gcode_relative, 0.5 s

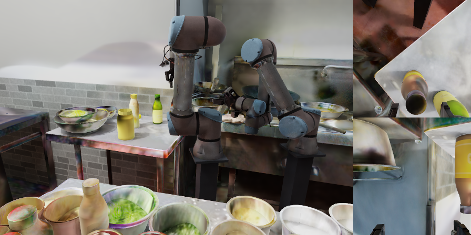R 330 137 223, 82 58 0, -58 82 0, 88. L 411 373 288, 0 1 -100, -41 91 0, 55. Camera -1080 583 539, 95 -14 -29, -14 -99 1

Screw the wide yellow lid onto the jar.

T2 G91 G1 X0.0 Y-0.1 Z-0.5 A0.0 B0.0 C0.0 S55.0
